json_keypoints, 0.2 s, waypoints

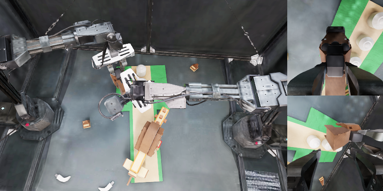R 81 52 218, 44 34 -83, 65 51 56, 61. L 168 115 194, -1 -1 -100, 51 -86 0, 27. Camera -260 -17 867, 44 2 -90, 8 -100 1
{"right": {"points": [27.6, 10.5, 316.9, 54.4, 31.3, 194.8, 107.3, 72.6, 240.4]}, "left": {"points": [169.3, 115.9, 313.8, 180.4, 94.3, 193.9, 156.2, 135.1, 193.7]}}

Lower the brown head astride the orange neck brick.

{"right": {"points": [34.6, 18.2, 321.5, 62.8, 29.9, 198.5, 109.1, 81.9, 241.1]}, "left": {"points": [169.2, 113.7, 309.9, 174.0, 105.3, 189.9, 163.9, 122.6, 190.0]}}
